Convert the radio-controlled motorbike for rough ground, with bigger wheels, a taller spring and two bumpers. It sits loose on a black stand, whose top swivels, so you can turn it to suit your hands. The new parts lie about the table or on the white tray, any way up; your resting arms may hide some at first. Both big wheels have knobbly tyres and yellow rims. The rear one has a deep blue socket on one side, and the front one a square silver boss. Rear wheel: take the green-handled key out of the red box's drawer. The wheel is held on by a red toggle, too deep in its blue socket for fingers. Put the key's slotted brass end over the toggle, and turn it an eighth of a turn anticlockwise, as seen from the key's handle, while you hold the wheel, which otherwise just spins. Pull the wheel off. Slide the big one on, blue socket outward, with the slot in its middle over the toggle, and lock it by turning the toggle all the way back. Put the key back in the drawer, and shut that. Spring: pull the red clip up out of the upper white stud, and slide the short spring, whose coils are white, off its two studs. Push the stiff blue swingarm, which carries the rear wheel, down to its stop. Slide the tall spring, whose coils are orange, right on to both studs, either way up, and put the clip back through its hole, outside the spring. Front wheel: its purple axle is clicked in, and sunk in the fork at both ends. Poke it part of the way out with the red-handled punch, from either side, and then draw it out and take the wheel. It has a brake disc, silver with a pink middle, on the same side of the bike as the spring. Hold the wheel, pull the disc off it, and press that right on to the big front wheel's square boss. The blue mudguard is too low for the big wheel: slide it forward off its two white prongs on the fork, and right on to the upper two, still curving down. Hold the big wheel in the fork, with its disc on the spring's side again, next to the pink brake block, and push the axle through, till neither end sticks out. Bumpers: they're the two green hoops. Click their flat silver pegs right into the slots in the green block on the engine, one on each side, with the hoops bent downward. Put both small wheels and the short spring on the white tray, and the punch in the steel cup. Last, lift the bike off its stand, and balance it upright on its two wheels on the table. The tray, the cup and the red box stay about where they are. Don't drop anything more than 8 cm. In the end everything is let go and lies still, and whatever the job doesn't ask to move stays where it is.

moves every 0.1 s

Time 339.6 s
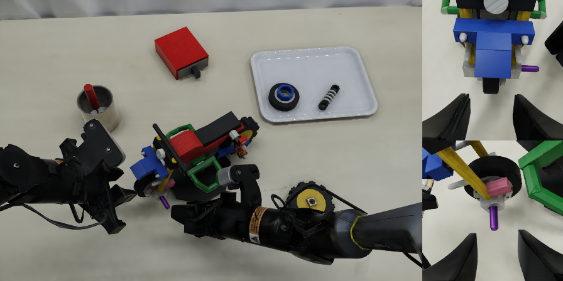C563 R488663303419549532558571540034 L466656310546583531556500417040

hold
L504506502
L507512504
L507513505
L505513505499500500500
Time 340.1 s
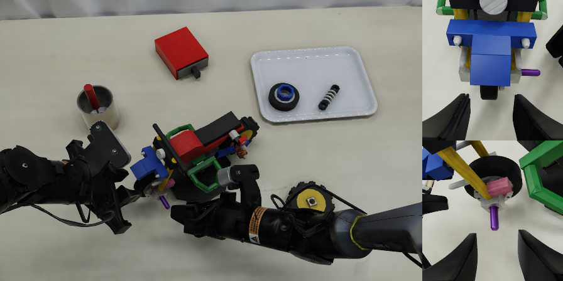C563 R488663303419549532558571540034 L468658311546583531556499417040

L505511505
L505510504
L504509504
L503508504
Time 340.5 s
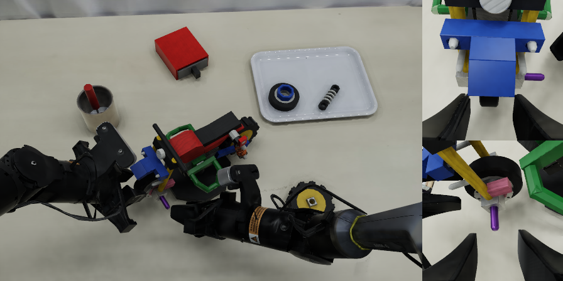C563 R488663303419549532558571540034 L469661312547583530556499417040

L503508504
L504509503
L503507502
L502505502500501501495
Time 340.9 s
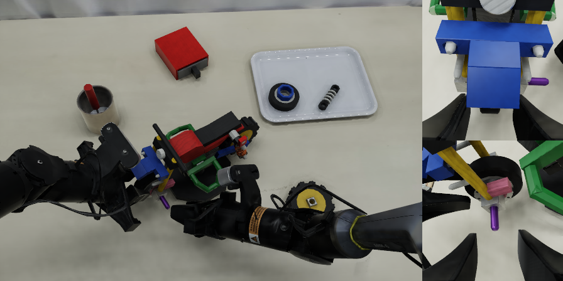C563 R488663303419549532558571540034 L471663313547583530556499417039

L500503501500500501495
L500502501500500501495
L500502501500500500495
L500502501500500500495
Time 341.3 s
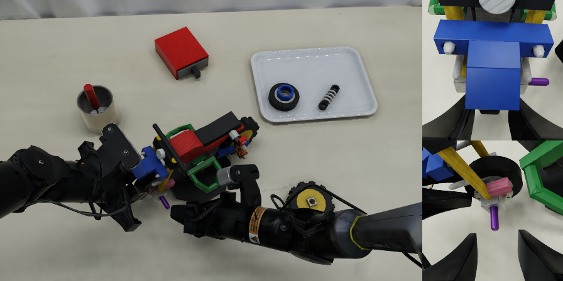C563 R488663303419549532558571540034 L471663313547583530556499417031

L500502501500500500495
L499502500500500501495
L499502500499500501495
L499502500499500501495
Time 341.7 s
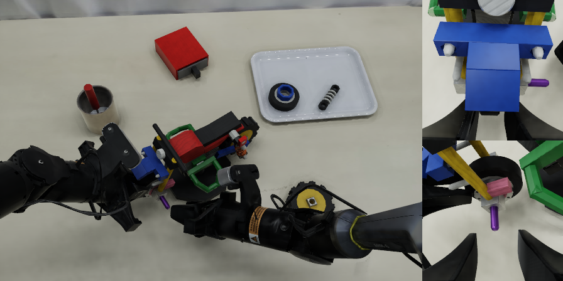C563 R488663303419549532558571540034 L471663313547583530556499417024

L499502500500500501495
L499502501500500501495
L499502501500500501495
L499502500500500500495
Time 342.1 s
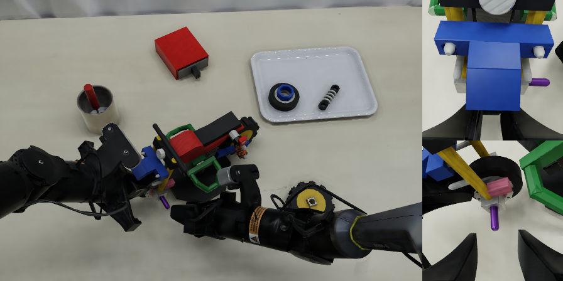C563 R488663303419549532558571540034 L471663313547583530556499417018

L499502500500500500495
L499502500499500501495
L499502500499500501495
L499502500499500501509
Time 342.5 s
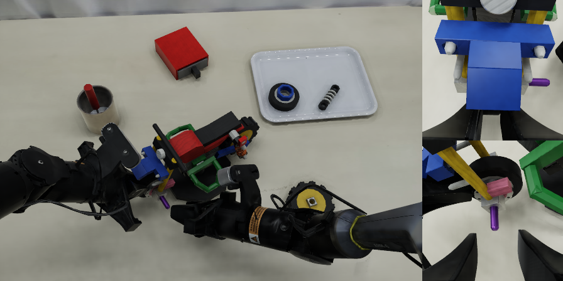C563 R488663303419549532558571540034 L471663313547583530556499417018

hold
hold
hold
L499502501
hold
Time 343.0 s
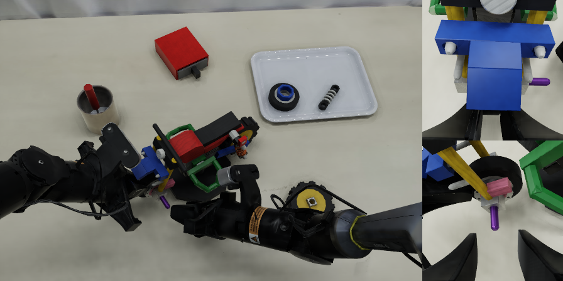C563 R488663303419549532558571540034 L471663313546583530556499417018

hold
hold
hold
hold
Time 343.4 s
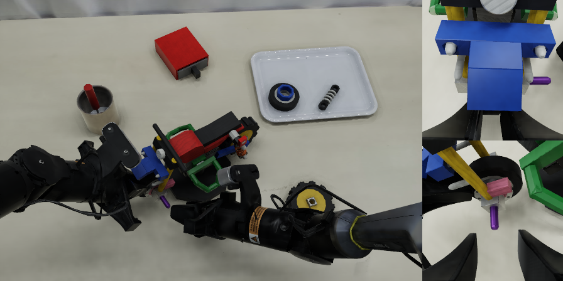C563 R488663303419549532558571540034 L471663313546583530556499417018

hold
hold
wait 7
R494504503
R490506504
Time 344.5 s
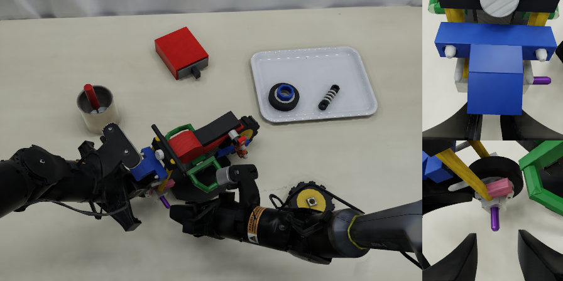C563 R487664304419549532558571540034 L470664313546584530556499417018

R489506504
R490505504
R491505503
R492505503
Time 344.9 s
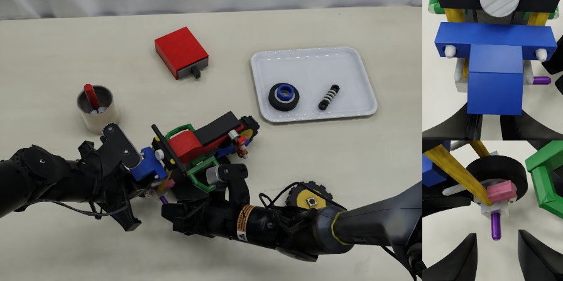C563 R484666305419549532558571540034 L470664313546584530556499417018

R493504503
R495503502
R495503502
R494503502
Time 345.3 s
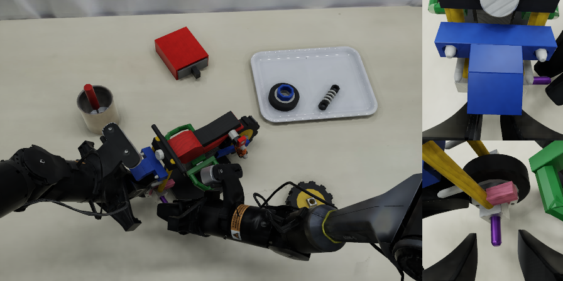C563 R482667305419549532558571540034 L470664313546584530556499417018

R496502502500500499466
R498501501500500499466
R500501500500500499481
R501502500499500499492
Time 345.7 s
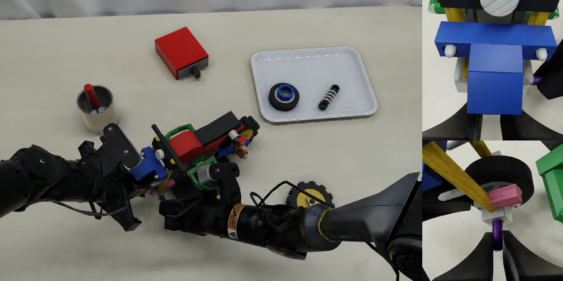C563 R481667306419548532558571540008 L470664314546584530556499417018

R501502500499500499492
R501502500500500499492
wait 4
R505501495
R508501490
R508501490
R510502487
R511502486
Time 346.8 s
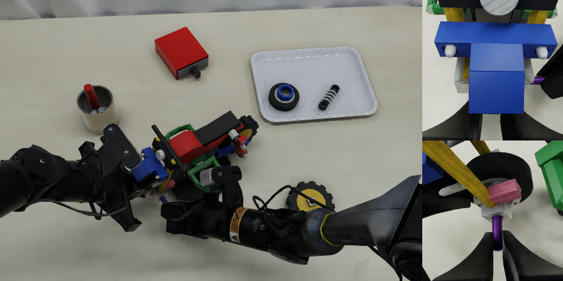C563 R482667304419548533558571540008 L471664313546584529555498417018

R510502488
R509502488
R510502487498499498492
R510502487
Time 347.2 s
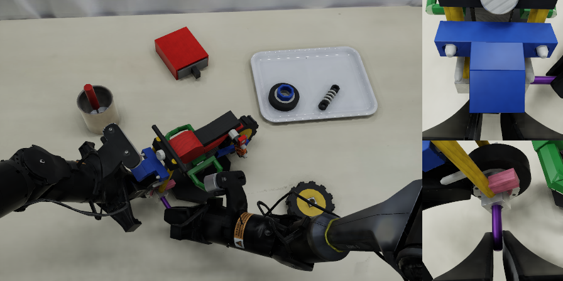C563 R483667302419548533558571540008 L471664313546584529555498417018

R509502489
R507503491
R506503493
R503503495
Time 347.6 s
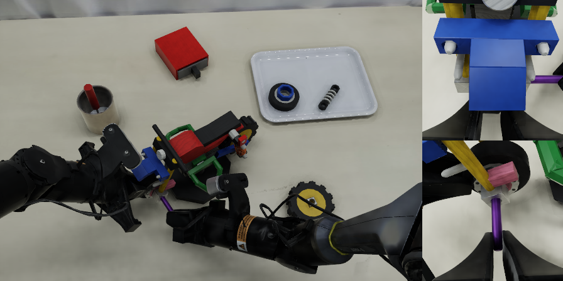C563 R484667301419549532558571540008 L471664313546584529555499417018

R501503496
R502503496
R502503496
R502503496
R502503496
R502503496
R502503496
R502502496
R502503496
R502503496
R502503496
R502503496
R502503496
R502502497
R502502496
R503502495
R503502495
R503502495
R503502496
R503502496
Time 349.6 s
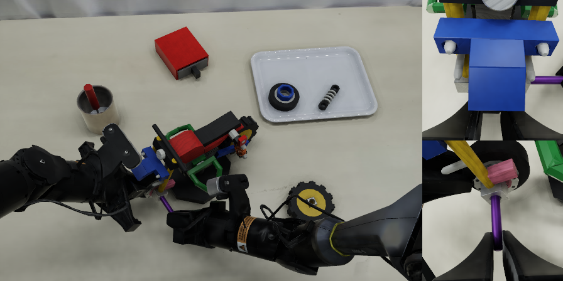C563 R484667301419549532558571540008 L471664313546584529555499417018

R502502496
R502502497
R502502497
R502502497
R502502497
R502502497
R502502497
R501502498
R501502498
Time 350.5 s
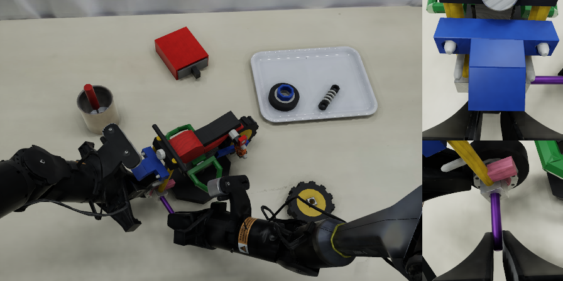C563 R485667300419549532559571540008 L471664313546584529555499417018

R501502499
R501502499
R501502499
R501502499
R501502499
R501502499
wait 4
R500501499500500500520 L500500500500500500490
R500501499500500500520
R500500500500500500515
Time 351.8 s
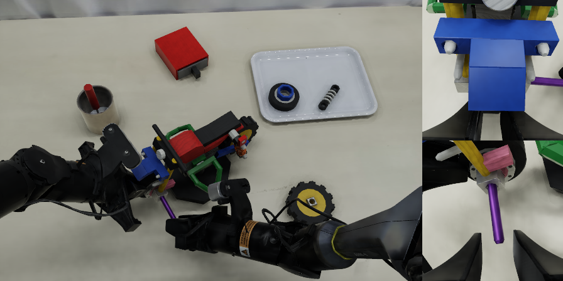C563 R485668299420551531559570540026 L471664313546584529555499417018

R498497504
R498496506501502502500
R498495506501502503500
R498495506501502503500
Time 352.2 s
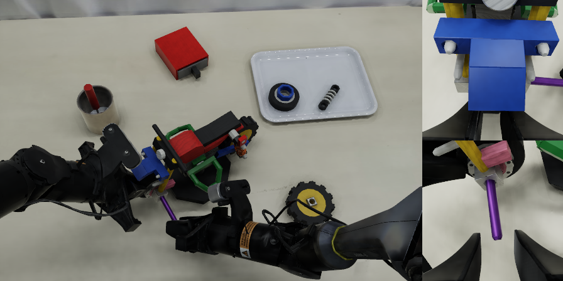C563 R486669298420552530560570540027 L471664313546584529555499417018

R497495507502502503500
R497494507502502503500
R504489504502502503500
R512484502502501503500
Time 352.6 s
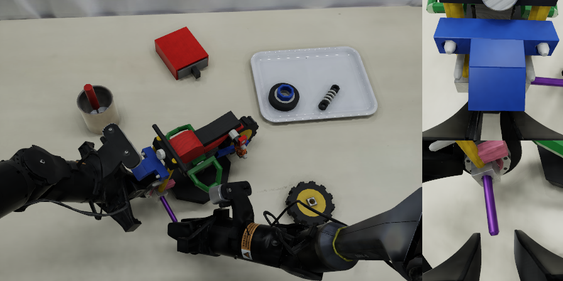C563 R487669297420552530560569540027 L471664313546584529555499417018

R518479500502502503500
R519478500502502503500
R513483503502502503500 L493498496
R506488507502502503500 L485497491501501500490
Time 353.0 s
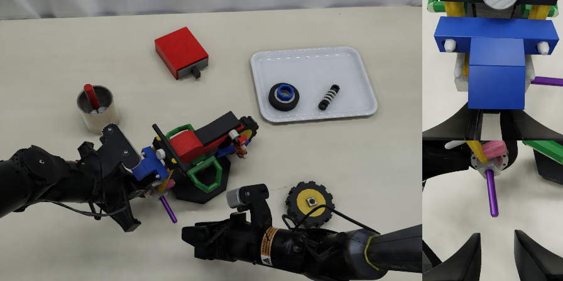C563 R493665295420552529559569540027 L469664313546584530556499417018

R500491508502502503500 L480498487
R499491509502503503500 L479499485
R498491509502503503500 L481499485
R498491509501503503500 L484499486
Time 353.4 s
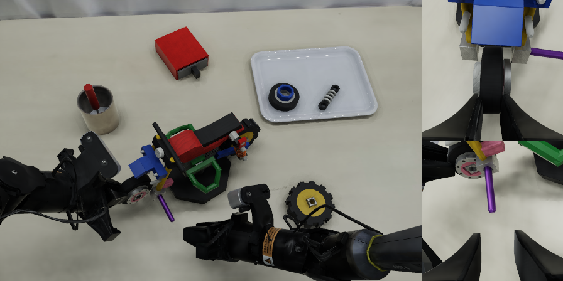C563 R493665294420552529560569541027 L462664310545584532556501417018

R498491509502502503500 L489499487
R498491509502502503500 L492499487
R498491509502503503500 L494499488
R498491509502503503500 L495499489
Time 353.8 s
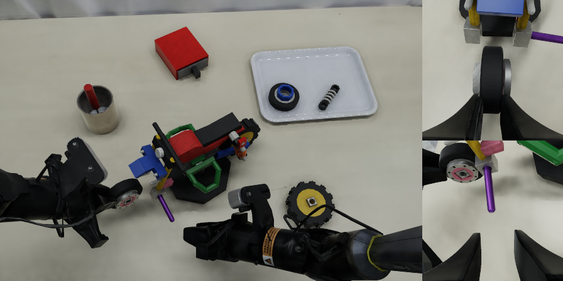C563 R493665294420552529560569540027 L458663307545584532557501418018

R498491509502502503500 L495500489
R498491509502502503500 L495500489
R497491509502502504500 L498500491
R498491510502503504500 L501499492
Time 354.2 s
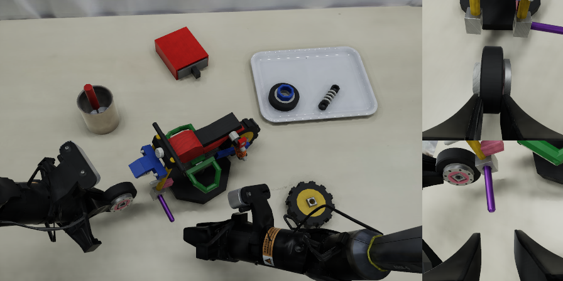C563 R493665294420552529560569541027 L456664306545584532557501418018

R498491510502503504500 L502499494
R498491509502503504500 L503500494
R497490510502503504500 L504502494498501499490
R497490510502502504500 L504502494
R497490509502502504500 L503501495
R497490510502503504500 L503501496
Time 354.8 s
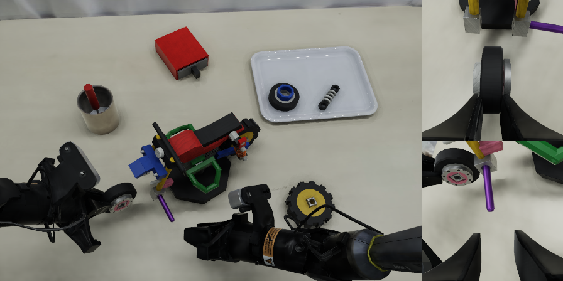C563 R493665294420553529560569540027 L456664306545584532556502417018

R497490510502503504500 L503501496
R497490510502503504500 L503501495
R497490509502502504500 L503501495
R497490509502502504500 L503501496
R497490510502503504500 L503501496
R497490510502503504500 L503501495
R497490510502503504500 L503501496
R497490510502503504500 L503501496
R497490510502502504500 L503501496
R497490509502502504500 L503501496
R503468515503507507507 L495488498504496498490
R508446520505511510507 L486475502511491496490
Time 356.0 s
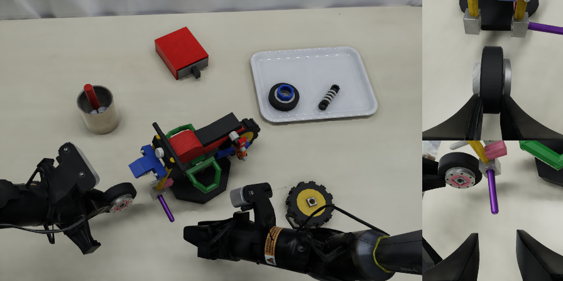C563 R494661295419550531559570541032 L455662306544582535558504418018

R515432523504515512510 L480466503516488496490
R521429524503517512507 L479463503518487496490
R525430523500518512511 L480463502519487496490
R527429522498518513508 L481463501519487496490
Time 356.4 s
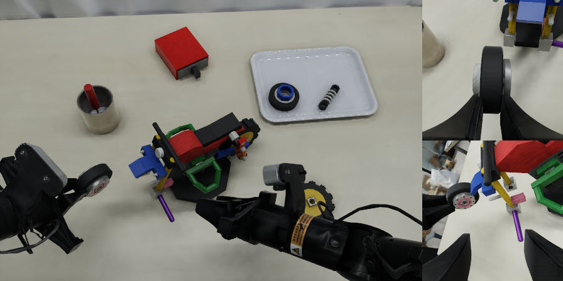C563 R501641300420542544557575533046 L448650307539571558570518431018

R527428521495519514511 L482464499519487497490
R527427520492520514507 L482464498519487497490
R524433517488519512508 L482464497519487497490
R521438516485518511505 L483463496519487496490
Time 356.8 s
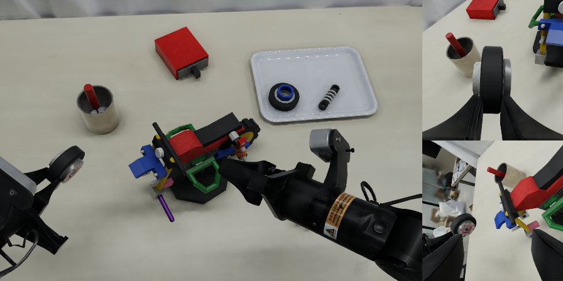C563 R509622305427539555555583514058 L441638306529555578579532448018

R514447515482516509500 L486461495520488496490
R508453514481514507500 L488459494521488497490
R500462514480511505500 L490457493521489497490
R494470515480510503500 L491455492520490496490
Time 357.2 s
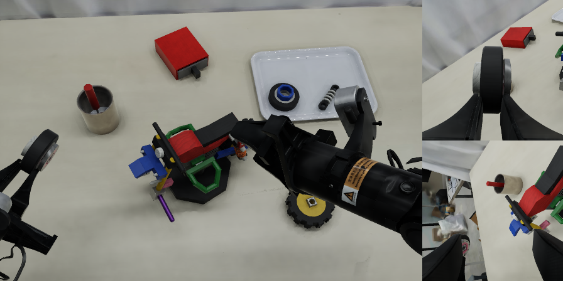C563 R511609309434549556552584488059 L438625304520535592585541466018

R493480512485507502500 L492466495515492496490
R490487513488506501500 L494464495514493495490
R488490515490505501500 L496457494515495494490
R486491516490504501500 L497453493516495494490
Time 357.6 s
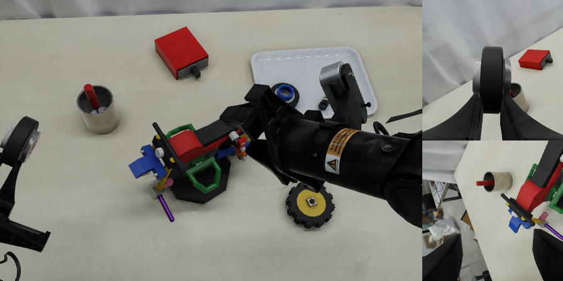C563 R508609312439560551555579472059 L437615302515520597588542478018

R486494516494503503500 L499450493515497493490
R486497516497503504500 L501450492514498493490
R486499516500502504500 L503448492514500492490
R488494515501502504500 L502461494510500494490
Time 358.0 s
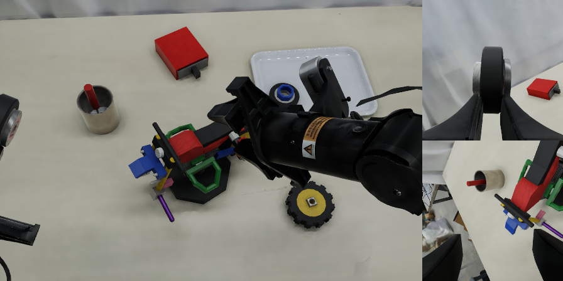C563 R504613314441565548556576466059 L438601300515505599591539484018

R491488512503502505500 L504461495509501493490
R494484510503502506500 L506457495508503491490
R495483509504501506500 L509452495508505490490
R495484508504501505500 L506464497505504492490
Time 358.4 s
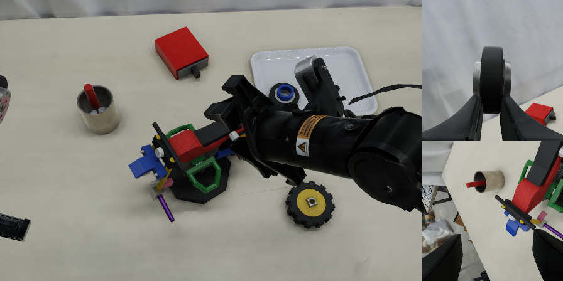C563 R503613315441565548555576465059 L441588298520495598593533483018

R495484508504501505500 L506466502503505491490
R495484508503501505500 L508463504502506489490
R496484508503501505500 L510459505502507488490
R495484508503501505500 L514461509500510485490
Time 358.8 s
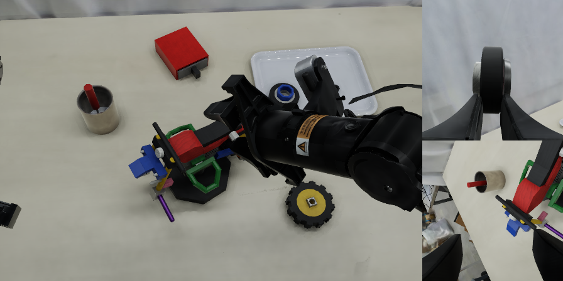C563 R503613315441565548555576465059 L443576299525490596594524477018

R495485508503501505500 L520465513497514483490
R496485507503501505500 L524475518492516482490
R496485508503501505500 L525483520490517483490
R496485508503501504500 L526495522487516485490
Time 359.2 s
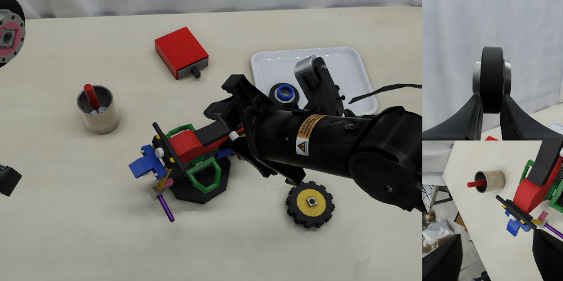C563 R503613315441565548555576465059 L450569305540492591592505461018

R496485507503501504500 L528503523485516486490
R496485507503501505500 L531511523484515487490
R496486507503501505500 L532517523483514489490
R496486507503501504500 L522511515488509492490
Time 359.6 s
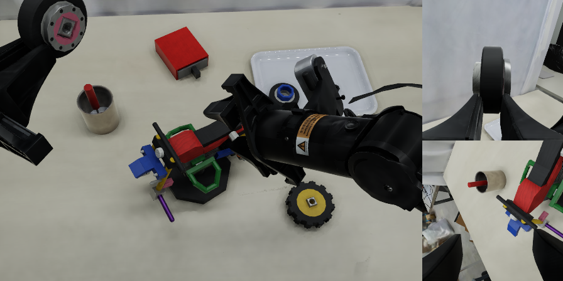C563 R503613315441565548555576465059 L460575312554502584583485446018

R496486507503501504500 L519513514489507494490
R496486507503501505500 L522516514488507494490
R496486507503501505500 L520515513489506495490
R496486507503501504500 L521519512488506495490
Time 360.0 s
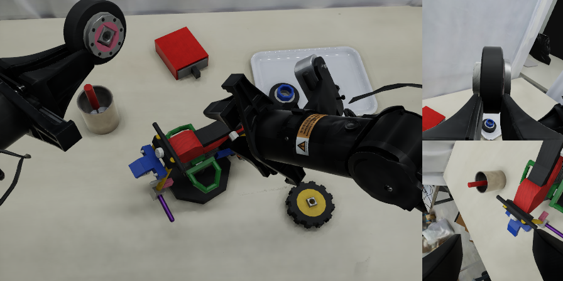C563 R503613315441565548555576465059 L467581316562511578577473442018

R496486507503501504500 L523523511487506495490
R496486507503501505500 L523522510487506496490
R496486507503501504500 L523526508486506497490
R496486507503501504500 L524531506485506497490
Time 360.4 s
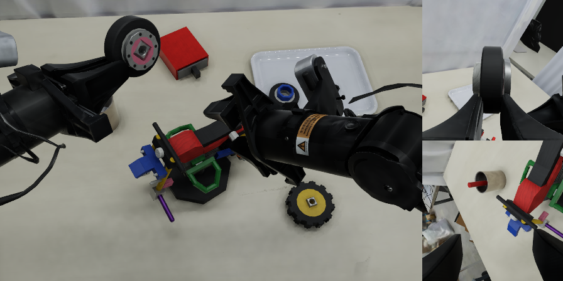C563 R503613315441565548555576465059 L474590319568520570571461442018

R496486507503501505500 L524531504486506498490
R496486507503501505500 L524533501486506499490
R496486507503501504500 L523535499485505499490
R496486507503501504500 L522535498486505499490
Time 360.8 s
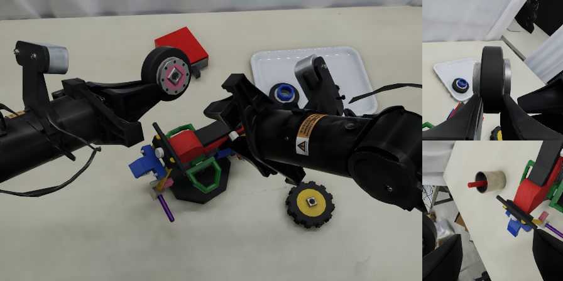C563 R503613315441565548555576465059 L483602319573530561567451444018

R496485507503501504500 L515525499490503499490
R496486507503501504500 L512520499492502500490
R496486507503501505500 L511518498493502501490
R496486507503501504500 L511518497493502501490
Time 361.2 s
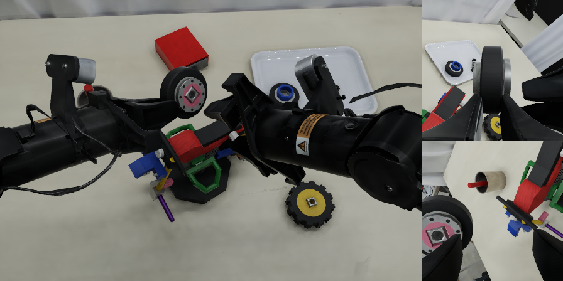C563 R503613315441565548555576465059 L487609319576536555565446446018

R496486507503500504500 L509517497493502501490
R496486507503500504500 L507514498495502501490
R496486507503500504500 L505512499496501501490
R496486507503501505500 L505510499497501501490
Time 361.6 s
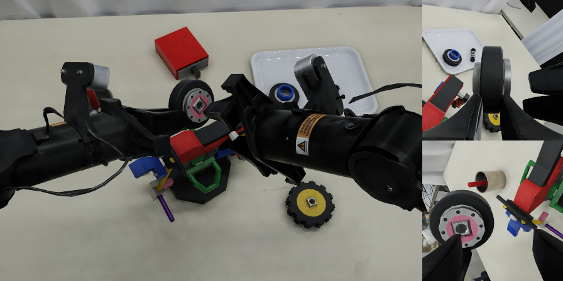C563 R503613315441565548555576466059 L489613318576540551564443449018

R496486507503501505500 L505509499497501500490
R496486507503501505500 L505509498497501500490
R496486507503501505500 L505509499497501500490
R496486507503501504500 L504506499
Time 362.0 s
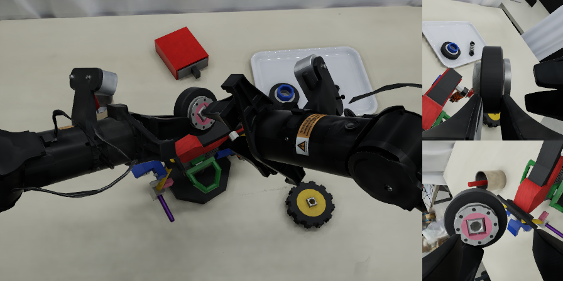C563 R503613315441565548555576466059 L491616317577541549564442450018

R496486507503501505500 L502503500
R497487507503501504500
R497489506502501504500
R498489506502501503500
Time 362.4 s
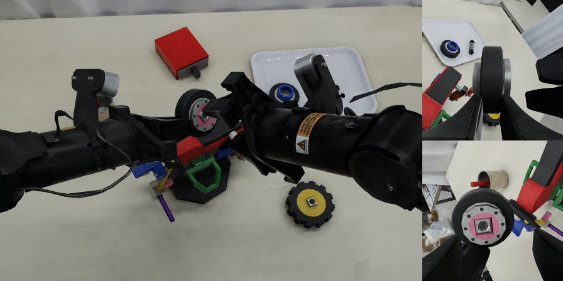C563 R503612315440564548554577466059 L491616317577542549564441450018

R498489506502501503500
R498489506502501503500
R498490506502501503500
R498490506502501503500
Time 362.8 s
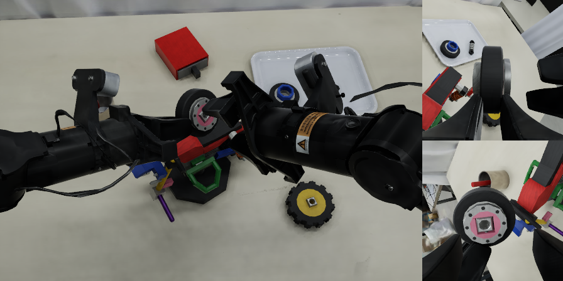C563 R503612315440564549554577466059 L491617317577542549564441450018

R498490506502501503500
R498490506502501503500
R498490506502501503500
R498492504502501503500
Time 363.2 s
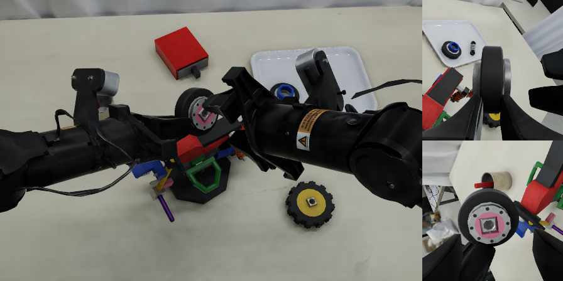C563 R503610316439562550553578467059 L491617317576542549564442450018

R498495503
R499498501
hold
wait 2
R495503504502499500500
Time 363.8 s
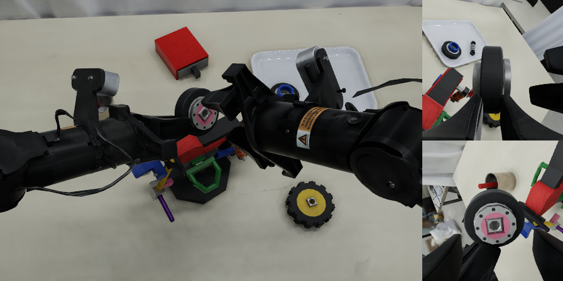C563 R502609317439561550552579467059 L491617317576542549564442450018

R492507507503499500500
R492508507504498500500
R493510506504498499500
R495511504504498498500
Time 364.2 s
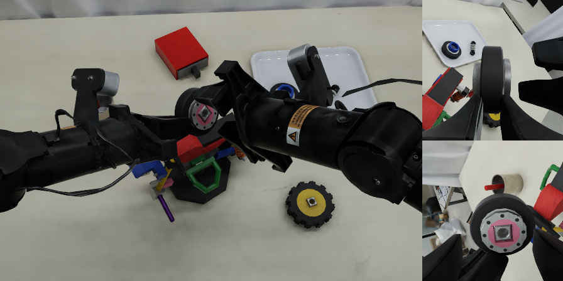C563 R499610320437558552550581471059 L491617317576542549564442450018

R495512503503498498500
R495512503503498498500
R497510502502498498500
R497509502502498498500
